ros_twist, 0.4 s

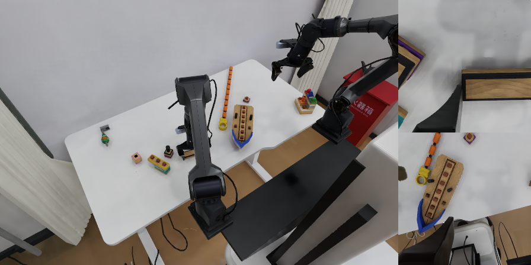R 221 -260 300, 18 3 -98, -32 -94 -9, 114. L 285 159 15, -2 1 -100, -26 -97 0, 95. Camera -257 508 932, 53 -37 -77, -57 -82 0

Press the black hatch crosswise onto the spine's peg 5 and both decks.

right_twist: {linear: {x: 0.000, y: 0.000, z: 0.000}, angular: {x: 0.00, y: 0.00, z: 0.00}}
right_gripper: {position: 0.115}
left_twist: {linear: {x: 0.000, y: -0.001, z: 0.005}, angular: {x: 0.00, y: 0.00, z: 0.00}}
left_gripper: {position: 0.054}
